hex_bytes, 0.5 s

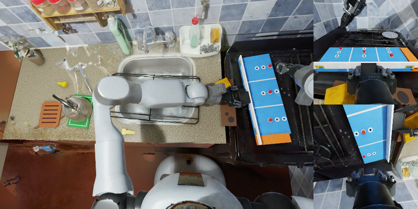R 408 815 385, 1 78 63, -99 -10 14, 35. L 288 923 276, 85 53 7, 8 0 -100, 56. Camera 1363, -15 95 27, 99 16 0

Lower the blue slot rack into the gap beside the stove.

79D8515D572E87C8229B28A580A775800800800DB2
